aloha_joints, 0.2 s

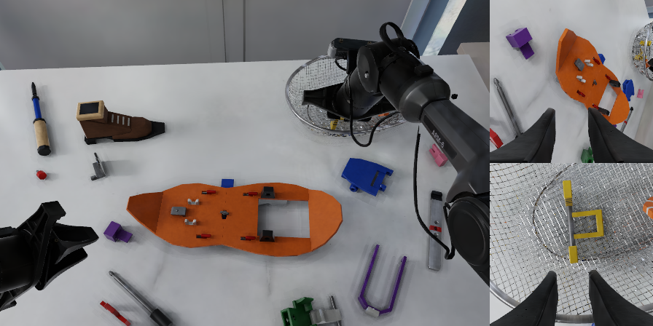R joints 12 137 -118 -2 52 18, 562 -199 82, 40 1 -92, -10 -99 -6, 26. L joints 5 78 -33 -70 42 20, 294 200 152, 50 -54 -68, 38 -57 73, 28. Camera 83 -6 643, 56 -2 -83, -3 -100 0
[0.091, 1.363, -0.568, -1.216, 0.727, 0.347, 0.28, 0.216, 2.389, -2.052, -0.043, 0.916, 0.319, 0.26]

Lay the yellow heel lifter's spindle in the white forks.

[0.132, 1.276, -0.476, -1.246, 0.718, 0.241, 0.29, 0.218, 2.374, -2.042, -0.045, 0.886, 0.323, 0.26]
